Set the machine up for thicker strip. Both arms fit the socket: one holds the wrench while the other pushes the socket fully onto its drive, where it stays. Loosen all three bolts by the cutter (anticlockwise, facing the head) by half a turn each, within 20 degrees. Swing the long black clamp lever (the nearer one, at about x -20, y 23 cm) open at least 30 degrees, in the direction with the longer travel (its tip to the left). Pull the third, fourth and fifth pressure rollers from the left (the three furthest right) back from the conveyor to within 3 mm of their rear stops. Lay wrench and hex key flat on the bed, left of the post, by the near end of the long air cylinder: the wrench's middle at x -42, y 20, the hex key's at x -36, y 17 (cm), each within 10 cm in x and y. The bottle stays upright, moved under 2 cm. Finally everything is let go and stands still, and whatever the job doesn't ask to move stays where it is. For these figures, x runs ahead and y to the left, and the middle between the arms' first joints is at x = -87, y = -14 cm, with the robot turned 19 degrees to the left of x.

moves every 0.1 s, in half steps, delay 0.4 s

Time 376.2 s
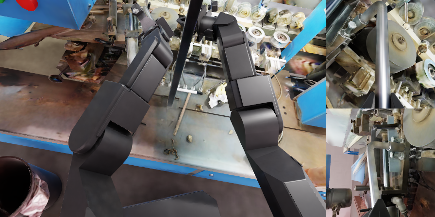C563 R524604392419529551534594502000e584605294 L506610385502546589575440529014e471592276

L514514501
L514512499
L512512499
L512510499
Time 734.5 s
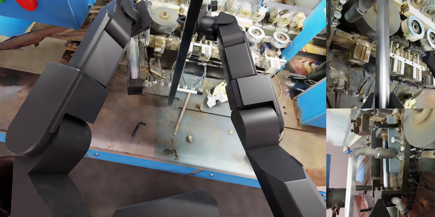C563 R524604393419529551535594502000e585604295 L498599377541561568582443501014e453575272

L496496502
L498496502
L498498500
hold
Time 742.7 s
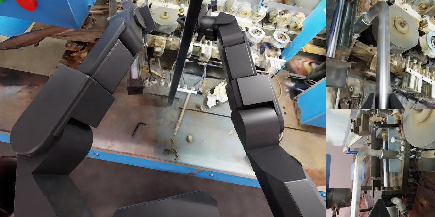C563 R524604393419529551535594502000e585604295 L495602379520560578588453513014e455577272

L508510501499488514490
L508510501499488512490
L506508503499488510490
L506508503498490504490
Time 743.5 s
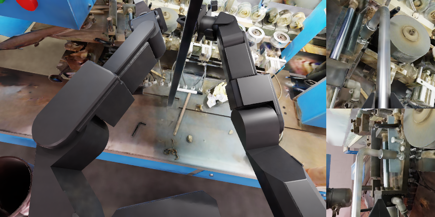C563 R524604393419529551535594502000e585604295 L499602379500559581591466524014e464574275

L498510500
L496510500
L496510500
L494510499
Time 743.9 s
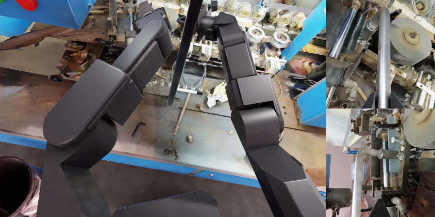C563 R524604393419529551535594502000e585604295 L500601380496559581589466529014e468574275

L496510500
L496510500
L496510500
L496510500
L496510500
L498506500502498504490
L500502500505500510490
L502506498505500514490
L504508498505498516490
L504510496503498516490
L500512496503496516490
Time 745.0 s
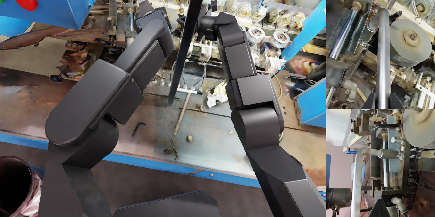C563 R524604393419529551535594502000e585604295 L500601380495558581589466530014e469574276

L500512496503498514490
L498510498505498514490
L496512498503496510490
L496514498501496506490
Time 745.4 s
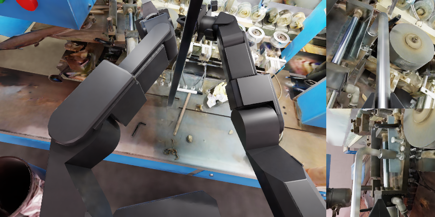C563 R524604393419529551535594502000e585604295 L501601380489554583592473529014e470574276

L496514498
L494514497
L494514497
L494514497
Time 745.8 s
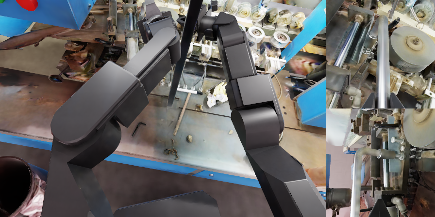C563 R524604393419529551535594502000e585604295 L501601380486551585593478529014e471574276

L494514497
L494514497
L494514497
L494514497
L494514497
L494514497
L492514497500500502490
L490514497500502500490
L486514497500504500490
L484514497500506500490
L482512494
L482512494500504498490
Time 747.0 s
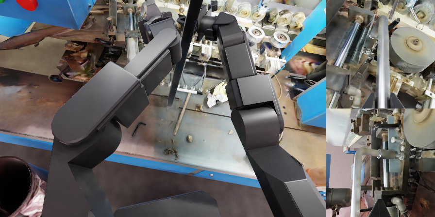C563 R524604393419529551535594502000e585604295 L501601380485550585593478529014e471574276

L484508497498504496490
L484502497499502494490
L486498497499500494490
L486492497501502494490
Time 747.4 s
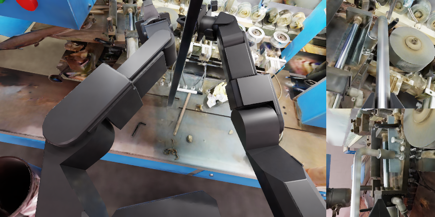C563 R524604393419529551535594502000e585604295 L500601379489550586594477525014e467575275

L486486497
L486482497502502496490
L490486499
L492494499
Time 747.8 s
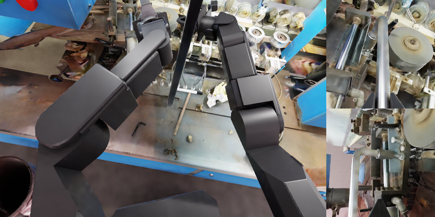C563 R524604393419529551535594502000e585604295 L499600379492550586594476523014e464575275

hold
L506500499
L504500498
L504500498
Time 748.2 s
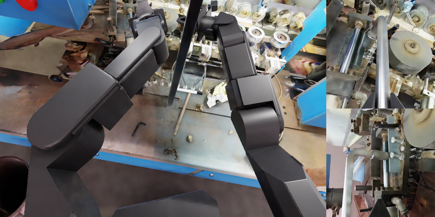C563 R524604393419529551535594502000e585604295 L497597379492549587594474523014e462574274

L504500498
hold
hold
L498504500
L498504500
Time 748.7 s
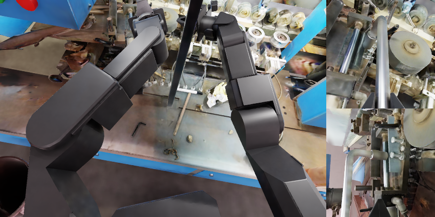C563 R524604393419529551535594502000e585604295 L497597379493549587594474522014e462574274

L500504500
L500504500
L500504500
hold
hold
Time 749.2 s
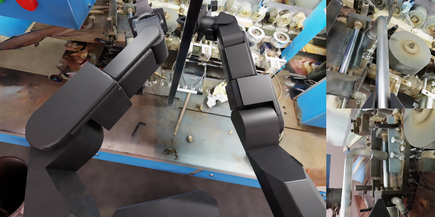C563 R524604393419529551535594502000e585604295 L497597379493549587594473522014e462574274

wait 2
L498498502498510502490
L494494503498518504490
L482490504497518506490
L475484506499518506490
L479482508501518506490
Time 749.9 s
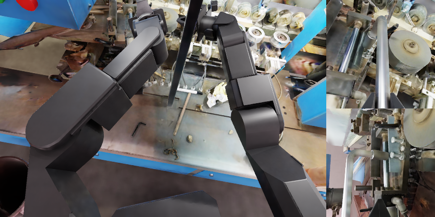C563 R524604393419529551535594502000e585604295 L498597379495549587594473520014e461574274

L477486508499518506490
L475490510497518506490
L467494513499514506490
L462496517500512504490
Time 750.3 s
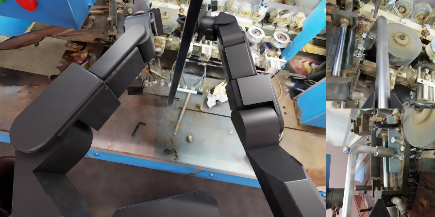C563 R524604393419529551535594502000e585604295 L498597379509551586597475505014e456573272

L466502517500512504490
L469506515500508504490
L471512511498504504490
L473516510
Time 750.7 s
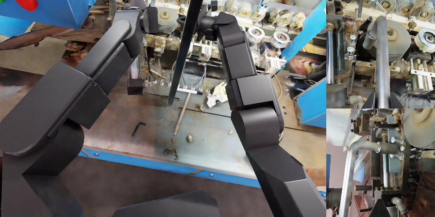C563 R524604393419529551535594502000e585604295 L498596380522552582597477488014e453572271

L477520508498498504490
L483524507
L486524505498500504490
L485522507
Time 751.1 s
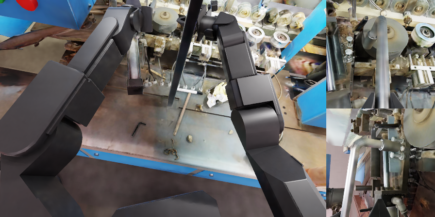C563 R524604393419529551535594502000e585604295 L495597381529552580596479480014e452572271

L483522507498500502490
L483516507
L486512505
L488506505
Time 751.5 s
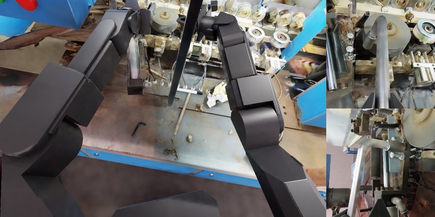C563 R524604393419529551535594502000e585604295 L495600381530553579595479478014e452573271

L490504503
L490504503
L490504503
L492504503
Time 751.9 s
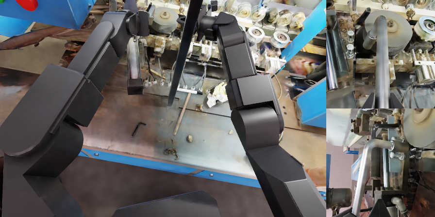C563 R524604393419529551535594502000e585604295 L494602382531554579595479477014e452574271

L494502503
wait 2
L504498500
L504498500
hold
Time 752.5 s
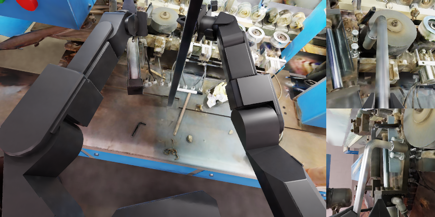C563 R524604393419529551535594502000e585604295 L492603382530554579595479478014e453574271

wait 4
L504498498
hold
L504498498
hold
hold
L496500502
L492500503502504502490
L486502503
L475504506500500500490
L475506506
L473506506498500500490
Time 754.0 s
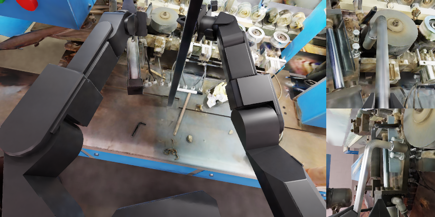C563 R524604393419529551535594502000e585604295 L493603382530554579595480477014e453574271

L476508504
L476508504
L480506502
L482508502
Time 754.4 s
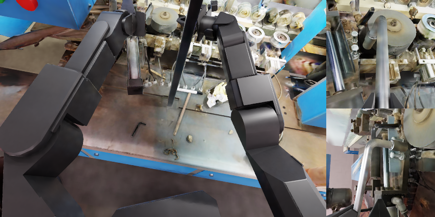C563 R524604393419529551535594502000e585604295 L492603383532554578595481474014e453574271

L480508502
L476510504
L478510502
L476510502
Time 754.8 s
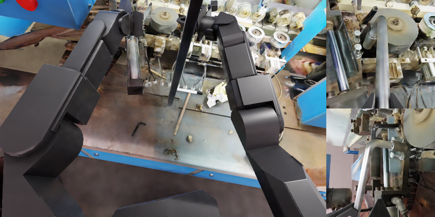C563 R524604393419529551535594502000e585604295 L490603383533554577594481473014e453574271

L478510500
L474510500
L472510501
L470512501
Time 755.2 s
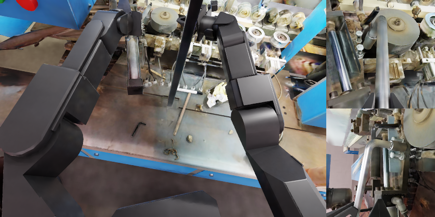C563 R524604393419529551535594502000e585604295 L489603383533554577594481473014e453574271

L472512503
L476512502
L478512502
L482510500
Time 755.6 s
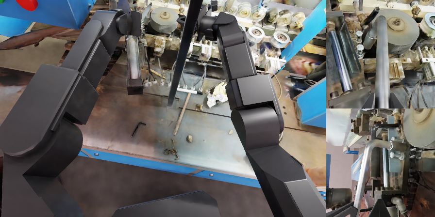C563 R524604393419529551535594502000e585604295 L489603383533554577594481473014e452574271

L482510500
L482510498
L486508499
L492504499
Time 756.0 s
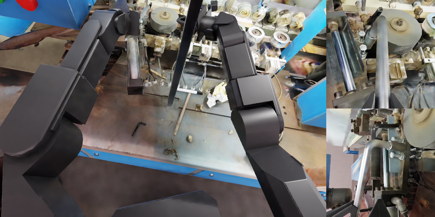C563 R524604393419529551535594502000e585604295 L488603383533554578594481473014e452574271

hold
hold
L500504500
L500504500498502498490
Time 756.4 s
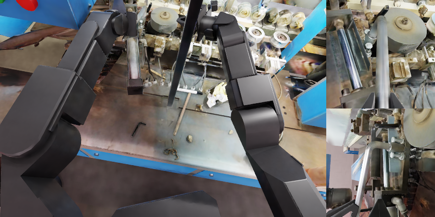C563 R524604393419529551535594502000e585604295 L485604383532554578595481474014e451575271

L498504500
L496504502498500496490
L498506500
L496506500
L498506500
L498506500
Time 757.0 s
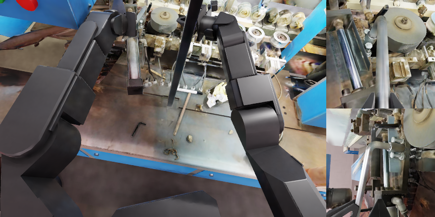C563 R524604393419529551535594502000e585604295 L485605384533554577594481473014e451575271

L498506500
L498506500
hold
hold
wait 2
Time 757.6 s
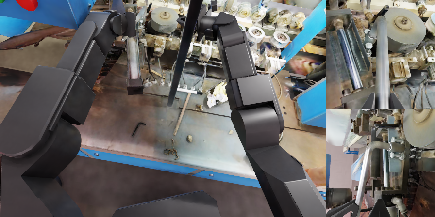C563 R524604393419529551535594502000e585604295 L485605384533554577594480473014e451575271

hold
L504500500500496498490
L508500499500492498490
L512502497502492500490
L512502497502494500490
L512500495502492500490
L516498495502490500490
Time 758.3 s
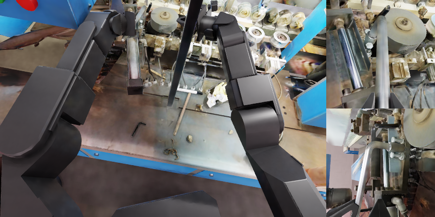C563 R524604393419529551535594502000e585604295 L485605384533554578594478476014e451575271

L518498496504490500490
L518500496504490498490
L520502496504490498490
L522500496504490500490
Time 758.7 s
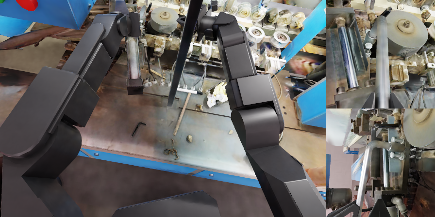C563 R524604393419529551535594502000e585604295 L487605383528553580596477482014e451576271

L524500498502488500490
L526500498502488500490
L524500498504490500490
L524500498504490500490
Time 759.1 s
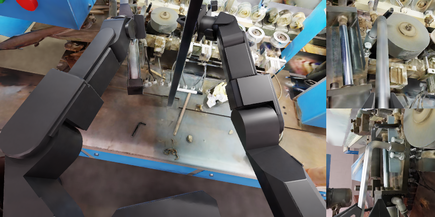C563 R524604393419529551535594502000e585604295 L489605383522551583596476490014e451577271

L524498498504490500490
L524500500504488502490
L520498500504494502490
L520498500504494502490
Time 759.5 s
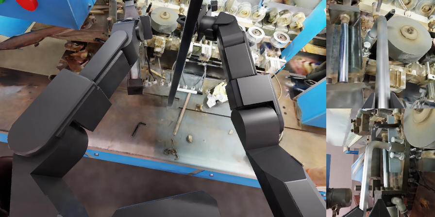C563 R524604393419529551535594502000e585604295 L492606383514550585597475499014e454578272

L520498500504492502490
L522498502504488502490
L524498502504490500490
L518500502502494502490
